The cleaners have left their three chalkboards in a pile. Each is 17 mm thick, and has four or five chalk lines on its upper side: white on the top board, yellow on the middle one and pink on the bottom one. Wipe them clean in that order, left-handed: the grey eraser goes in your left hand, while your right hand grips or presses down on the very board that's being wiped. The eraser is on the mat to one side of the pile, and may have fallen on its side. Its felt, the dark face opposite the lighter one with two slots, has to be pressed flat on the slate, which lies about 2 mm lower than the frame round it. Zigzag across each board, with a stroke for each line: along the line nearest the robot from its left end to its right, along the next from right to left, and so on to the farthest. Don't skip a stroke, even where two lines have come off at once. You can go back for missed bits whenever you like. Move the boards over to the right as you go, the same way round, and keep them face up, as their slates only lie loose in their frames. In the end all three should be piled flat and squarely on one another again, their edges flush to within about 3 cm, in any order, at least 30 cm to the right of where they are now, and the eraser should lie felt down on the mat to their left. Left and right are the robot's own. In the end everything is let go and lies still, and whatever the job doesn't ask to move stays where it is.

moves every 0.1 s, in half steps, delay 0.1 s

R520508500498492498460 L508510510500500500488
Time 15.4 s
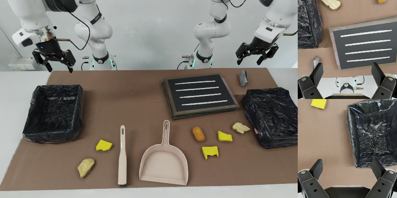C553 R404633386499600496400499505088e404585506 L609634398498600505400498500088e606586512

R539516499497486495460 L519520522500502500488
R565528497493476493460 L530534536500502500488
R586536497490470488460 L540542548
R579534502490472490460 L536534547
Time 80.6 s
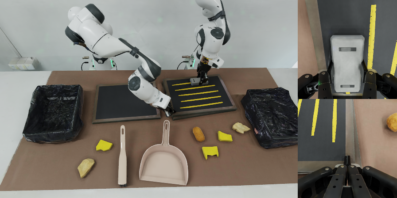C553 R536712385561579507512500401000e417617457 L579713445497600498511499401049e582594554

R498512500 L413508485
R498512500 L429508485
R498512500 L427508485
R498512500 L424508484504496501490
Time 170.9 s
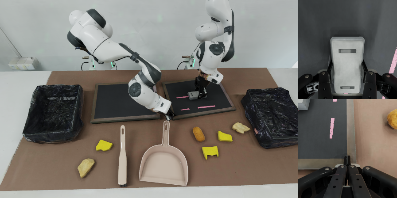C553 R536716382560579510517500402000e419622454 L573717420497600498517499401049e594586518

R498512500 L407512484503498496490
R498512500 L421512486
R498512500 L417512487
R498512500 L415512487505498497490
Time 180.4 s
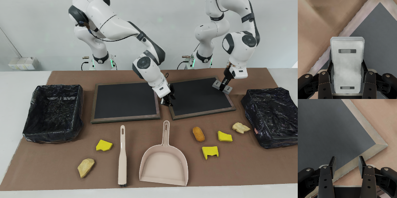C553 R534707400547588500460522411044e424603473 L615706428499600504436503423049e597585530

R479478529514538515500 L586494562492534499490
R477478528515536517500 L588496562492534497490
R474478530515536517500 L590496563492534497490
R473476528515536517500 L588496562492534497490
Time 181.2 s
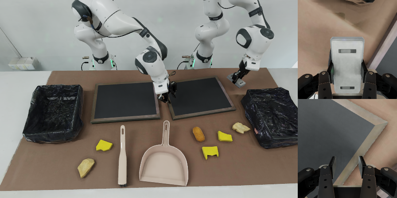C553 R533708405538592499431527433044e428600478 L641706442499600503414501449049e600586538

R477476528515538517500 L581508559492538497490
R477476524513536517500 L570510553492536499490
R478476522515540517500 L550534541492540499490
R478476522517544519500 L533556530492544499490
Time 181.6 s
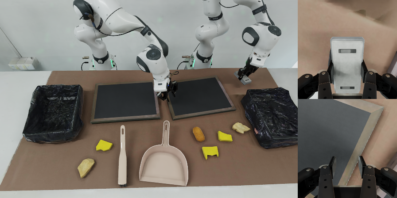C553 R532708408532595499419527447044e429600480 L654707449499600503406500466049e601586539

R480476523520548522500 L515564519494532497490
R482476521520550522500 L504566511496520499490
R484482522517544519500 L499556504496510499490
R486492524513538517500 L500546500496506499490
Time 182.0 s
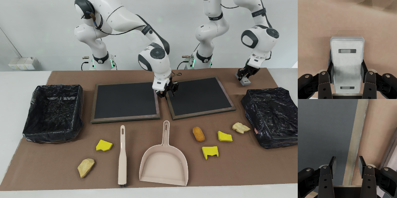C553 R530709412524597503407524472044e431599481 L657716452500600502402500480049e604586537

R486508520508524512500 L498536500496504499490
R487520514505516509500 L498528500496504499490
R488524508503510507500 L498520502494504499490
R489522504501508506500 L498514502494504499490
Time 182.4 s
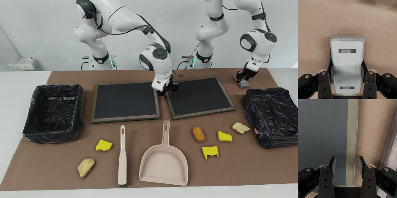C553 R529711414521598504405522480044e432600481 L657719452500600502402500480049e606585533

R494510501499506504500 L497508504494504499527
R496500501499506504500 L497506504494504499527
R498492502500506502500 L497506504494504499527
R498488500498506502500 L497506504494502499522
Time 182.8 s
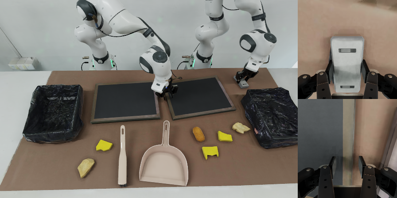C553 R528715414520598505404521480044e433601480 L657720452500600502402501481066e606585532

R498486500498506502500 L497506506496502499509
R498486502499506504500 L495502503
R496488501 L498498502
R496488501 L498496500
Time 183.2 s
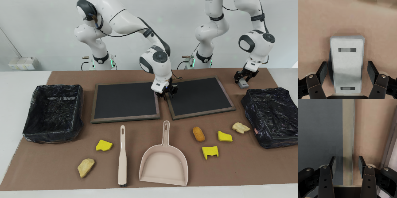C553 R528715414520598505404521482044e433601480 L657721452500600501402501482075e606585532

R496486501 L498494500
R494488501 L498494500
R494490501 L498494502
R495494503 L498496502
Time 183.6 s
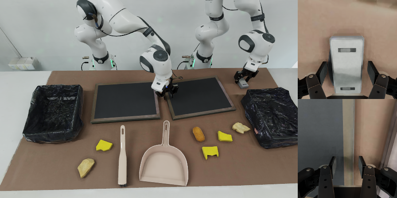C553 R528714414520598504403520483044e433600481 L657721452501600500402501482075e606585533

L498478502
L498460502
L495436503
L496416501
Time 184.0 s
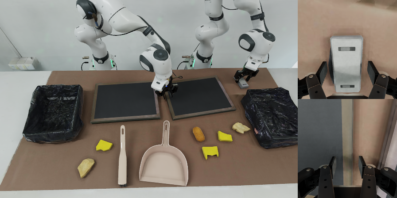C553 R528713414519598504403519483044e433600481 L656718452501600500402501482075e604586537

L471418493499500504469
L444430484499500508469
L442454482500498510469
L427474477500496512485
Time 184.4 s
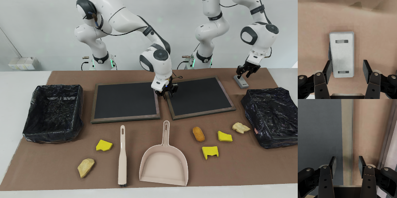C553 R528713414519598504403519483044e433600481 L653708452499600498401499484053e601587544

L417488473502494513500
L416496471502494513500
L408498471501496514500
L404498471501496514500
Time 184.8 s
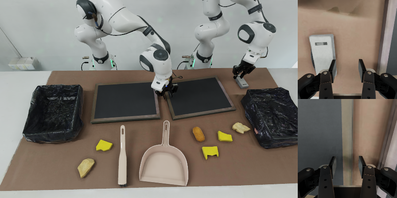C553 R528713414519598504403519483044e433600481 L642706448494600497401493484045e601588548

L409498476501494514500
L413500466501494514500
L414500458501494514500
L430502461502494511500
